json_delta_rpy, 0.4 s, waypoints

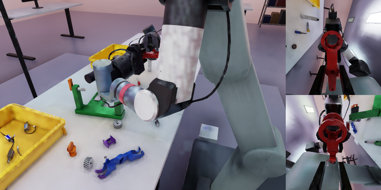R 203 -96 242, -31 95 3, -16 -2 -99, 29. L 217 -53 237, -19 -98 4, 16 1 99, 32. Camera -87 676 538, 33 -77 -54, -92 -39 -1

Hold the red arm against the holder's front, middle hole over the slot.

{"right": {"position": {"x": -12.4, "y": 34.7, "z": 0.9}, "rotation": {"roll": -0.1, "pitch": 0.4, "yaw": 0.1}, "grip": 0.66}, "left": {"position": {"x": 0.0, "y": 0.0, "z": 0.2}, "grip": 0.00}}
